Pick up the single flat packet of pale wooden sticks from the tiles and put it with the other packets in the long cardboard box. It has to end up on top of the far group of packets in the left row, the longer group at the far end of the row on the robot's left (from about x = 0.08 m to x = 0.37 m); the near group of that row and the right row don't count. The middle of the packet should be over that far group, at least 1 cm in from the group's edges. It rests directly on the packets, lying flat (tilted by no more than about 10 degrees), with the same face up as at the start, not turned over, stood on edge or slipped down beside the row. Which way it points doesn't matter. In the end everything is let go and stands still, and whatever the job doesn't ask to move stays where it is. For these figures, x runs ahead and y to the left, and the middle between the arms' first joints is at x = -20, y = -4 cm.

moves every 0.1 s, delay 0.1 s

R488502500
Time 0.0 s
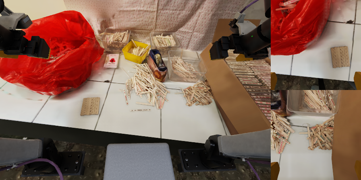C551 R586564338497590544600502503093 L417563332502589545600499499093

R476505499
R464508498502500500500
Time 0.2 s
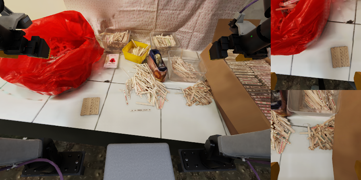C551 R584565338496590543600503504093 L417563332502589545600499499093

R461507496503502500500
R462502496506504500500
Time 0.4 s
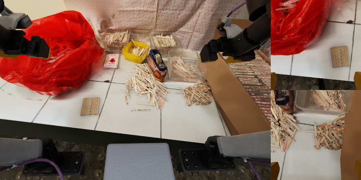C551 R577568338494591541600503508093 L417563332502589545600499499093

R475497498506506500500
R476499500506507500500
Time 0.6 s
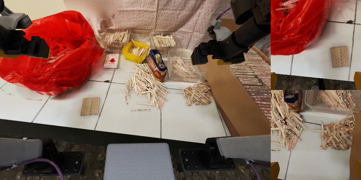C551 R571569337493591541599503510093 L417563332502589545600499499093

R473501500506507500500
R464504499506505500500
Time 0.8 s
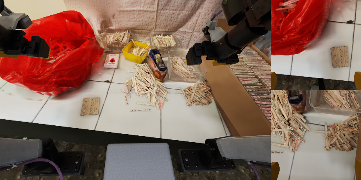C551 R565570337493590543600503509093 L417563332502589545600499499093

R474500499506506500500
R476499501506507500500
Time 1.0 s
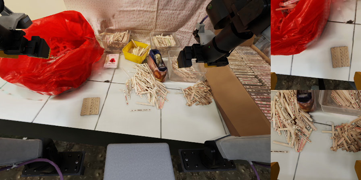C551 R557572336493590543599503511093 L417563332502589545600499499093

R474501502506508500500
R465505501505506500500
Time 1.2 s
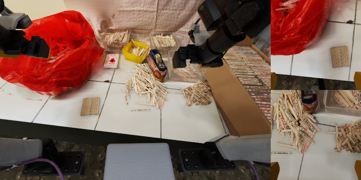C551 R553572336493589545600503509093 L417563332502589545600499499093

R474507502504506500500
R474509505503507499500
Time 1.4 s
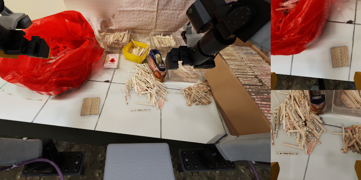C551 R546573335492588546599503511093 L417563332502589545600499499093

R472509505504507499500
R463510504504505499500
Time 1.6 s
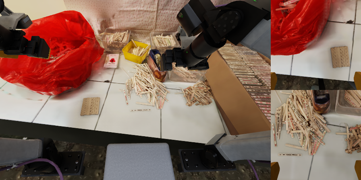C551 R544574335493588547600503509093 L417563332502589545600499499093

R472506504504505500500
R473505505505506500500
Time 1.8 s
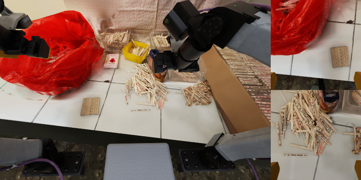C551 R537576334493588547599502510093 L417563332502589545600499499093

R470504505506506500500
R462506504506505500500
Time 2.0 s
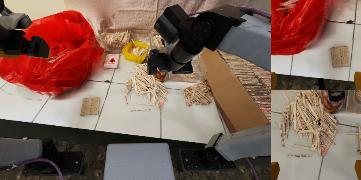C551 R531579334494588547600502509093 L417563332502589545600499499093

R470503505505504501500
R470499507506505502500
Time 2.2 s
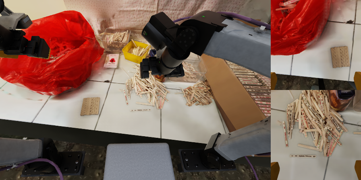C551 R524582333495588547599501510093 L417563332502589545600499499093

R468496508508505502500
R459499506508504502500
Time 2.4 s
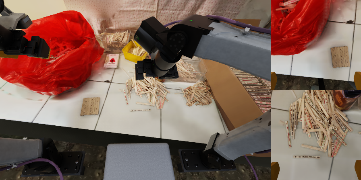C551 R520584333495588547600501509093 L417563332502589545600499499093

R468500506506504501500
R469501506506504501500
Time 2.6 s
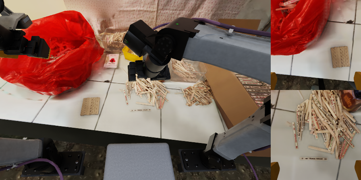C551 R513585333494587549599501510093 L417563332502589545600499499093

R467500507507504502500
R459502505507503502500
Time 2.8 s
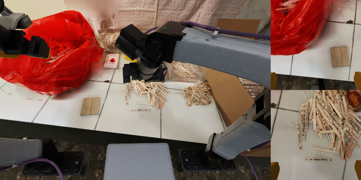C551 R510587333495587549600501509093 L417563332502589545600499499093

R467501505506503501500
R468502505506504501500
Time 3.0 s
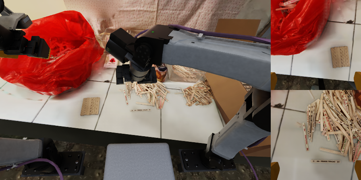C551 R504588333494586550599501510093 L417563332502589545600499499093

R467502506507504501500
R460505505507503501500
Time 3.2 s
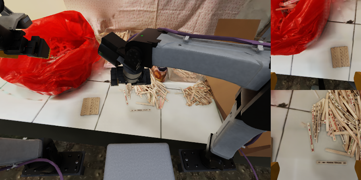C551 R497591333494586551600501510093 L417563332502589545600499499093

R468504504506503501500
R469506504506503501500
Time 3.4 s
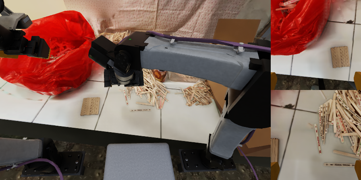C551 R491593333493585552599502510093 L417563332502589545600499499093

R468506504506504501500
R461508504506503501500
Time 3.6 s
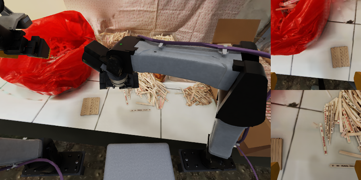C551 R486595333493585553600502510093 L417563332502589545600499499093

R469507503505503500500
R471510503505503499500
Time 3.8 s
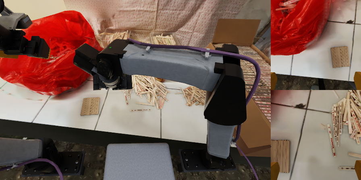C551 R480597333492584554599503510093 L417563332502589545600499499093

R470511503506503499500
R465514503506502499500
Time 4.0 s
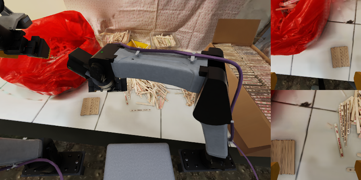C551 R474599333492584554599503510093 L417563332502589545600499499093

R475513501505502498500
R477517500505502497500
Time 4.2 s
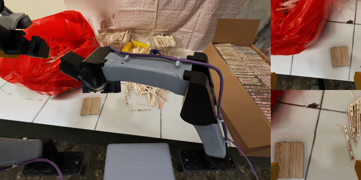C551 R468602333491583555599504510093 L417563332502589545600499499093

R476518502505503498500
R470521502506502498500
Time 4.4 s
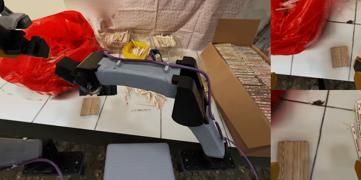C551 R464605333491582556599504510093 L417563332502589545600499499093

R479519500505502497500
R484522499504502496500
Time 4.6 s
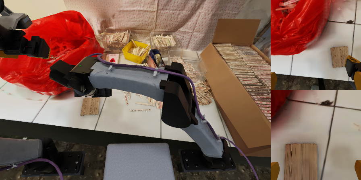C551 R458609333489581557599505511093 L417563332502589545600499499093

R488520500504503496500
R488518502504503497500
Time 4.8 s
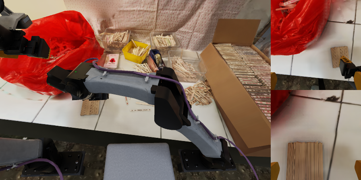C551 R454612333489581558599505511093 L417563332502589545600499499093

R493518501503502496500
R499518499503502495500
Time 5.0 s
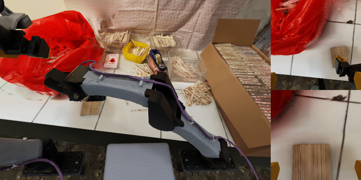C551 R452614333488580558599507510093 L417563332502589545600499499093

R501515500503502495500
R501513500503502496500
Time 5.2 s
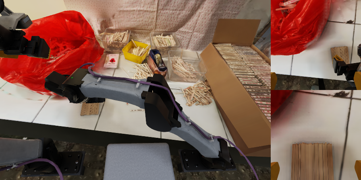C551 R451618333490581558599505510093 L417563332502589545600499499093

R501513500503502496500
R500512500503502497500
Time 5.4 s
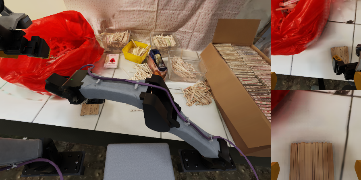C551 R451620333490581558599505510093 L417563332502589545600499499093

R499510500504502497500
R499510501504502497500
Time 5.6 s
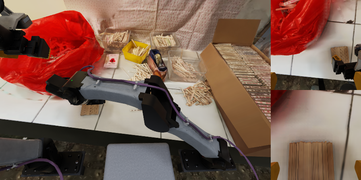C551 R451621333491581557599504510093 L417563332502589545600499499093

R500511501504502498500
R500508502504502498500
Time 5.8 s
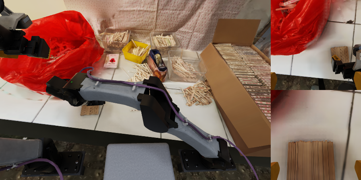C551 R451622332492581557599503510093 L417563332502589545600499499093

R501506502504502498500
R503506501504501497500
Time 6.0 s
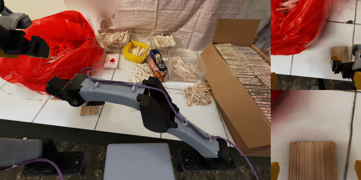C551 R450623333491581558599504510093 L417563332502589545600499499093

R503507501503501497500
R504507501503501496500
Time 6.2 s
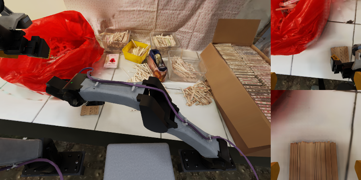C551 R450623333490581558599505510093 L417563332502589545600499499093

R504505500503501497500
R504505500503501496500
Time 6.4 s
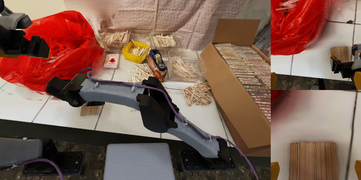C551 R450623333490581558599505510093 L417563332502589545600499499093

R504505500503501496500
R504504500503501496500
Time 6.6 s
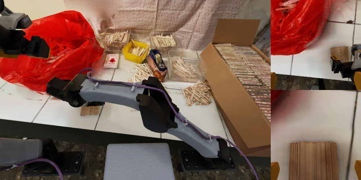C551 R450623333490581558599505510093 L417563332502589545600499499093

R504504500503501496500
R504504500503501496500
R504503500503501496500
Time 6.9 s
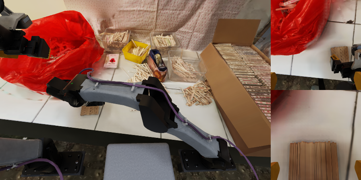C551 R450623333490581558599505510093 L417563332502589545600499499093

R504504500503501497500
R503503500502501497500
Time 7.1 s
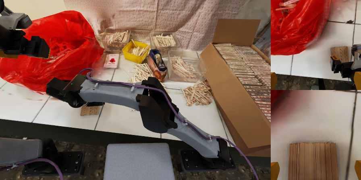C551 R450623333491580559599504510093 L417563332502589545600499499093

R504503501501501498500
R504503500
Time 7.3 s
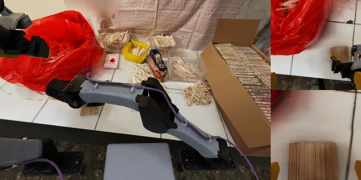C551 R450623333491580560599504510093 L417563332502589545600499499093

R504503500
R504503500
R504503500
R504503500
R504503500
R504503500
R504503500
R504503500
R504503500
R504503500
R499505495
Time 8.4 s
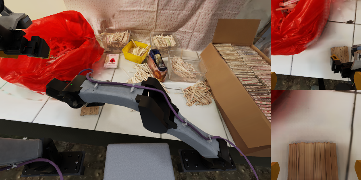C551 R450623333491580560599504510093 L417563332502589545600499499093

R495506490
R491505487
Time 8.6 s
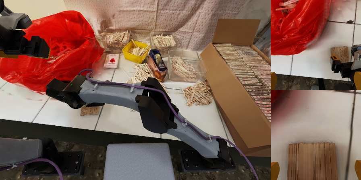C551 R449624333492579560600503509093 L417563332502589545600499499093

R491503486
R497502491
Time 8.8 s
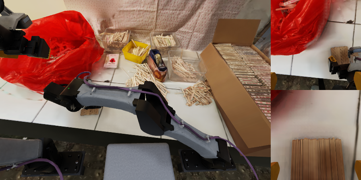C551 R447626330491579560599504510093 L417563332502589545600499499093

R502503497
R504506501
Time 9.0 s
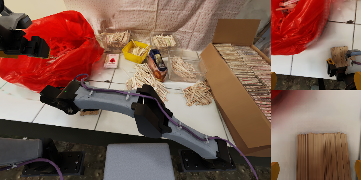C551 R446626329491579560599504510093 L417563332502589545600499499093

R505508502
R504510502
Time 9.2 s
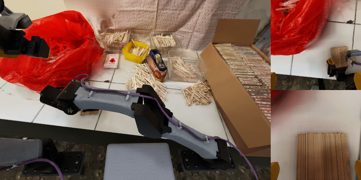C551 R446626328491579560599504510093 L417563332502589545600499499093

R504510502
R501505502
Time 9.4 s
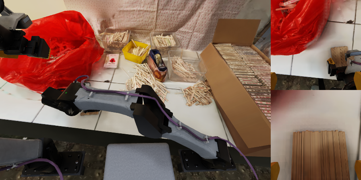C551 R447628328493580560600502510093 L417563332502589545600499499093

R501503502
R499500503
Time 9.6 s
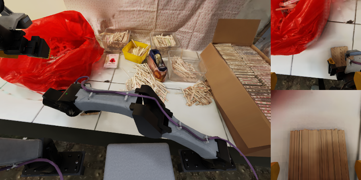C551 R447629328494580560600501510093 L417563332502589545600499499093

R499500503
R499499503
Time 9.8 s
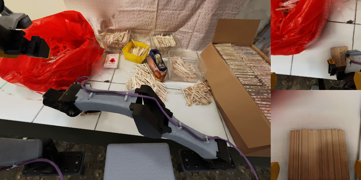C551 R448629328494580560600501510093 L417563332502589545600499499093

R499498503
R499498503
R499499503
R499499503
R499498503
R499499503
R499499503
R499498503
R499499503
R499499503
R499499503
R499499503
R499498503
R499499503
R499499503
R499499503
R499499503
R499498503
R499498503
R499499503
R500502503501501500500
R500505503
R500505503
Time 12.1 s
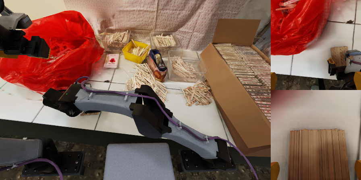C551 R448629328494580560600501510093 L417563332502589545600499499093

R500509502500500499500
R501512502
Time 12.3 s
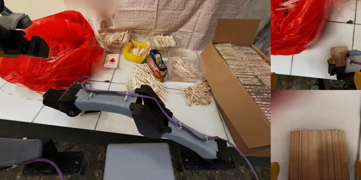C551 R447629328494580560600501509093 L417563332502589545600499499093

R501513501500500498500
R502514501499500497500
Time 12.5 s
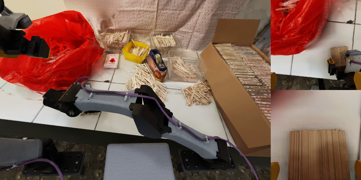C551 R447630328494580560600501509093 L417563332502589545600499499093

R501513502
R501510502
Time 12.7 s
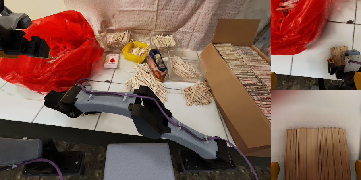C551 R448632328495580560600499509093 L417563332502589545600499499093

R500507502500500499500
R500508502
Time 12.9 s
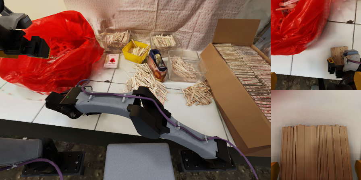C551 R448634328496580559600498509093 L417563332502589545600499499093

R501509502
R501511502500500498500
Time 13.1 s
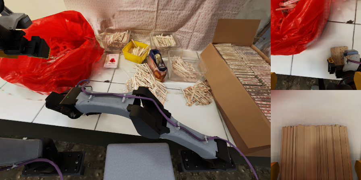C551 R448634328496580559600498509093 L417563332502589545600499499093

R502514501
R503514501499500497500
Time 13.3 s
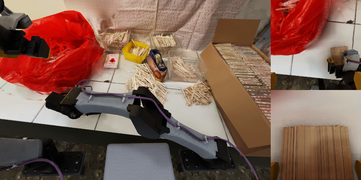C551 R448634328496580560600498509093 L417563332502589545600499499093

R503514500499500497500
R503514500499500497500
